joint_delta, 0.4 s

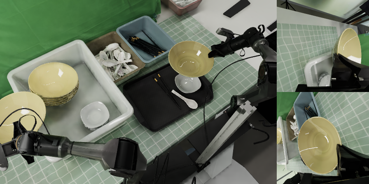R joints -38 75 -46 42 60 -32, 270 -345 151, 48 33 -81, -28 -82 -50, 3. L joints 49 86 -84 -15 57 -34, 301 564 264, 53 31 -79, 85 -17 50, 4. Camera -155 372 1073, 42 -28 -86, -56 -83 0

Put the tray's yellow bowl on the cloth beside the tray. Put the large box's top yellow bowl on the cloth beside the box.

R364522507501483504497 L611506565442455588496
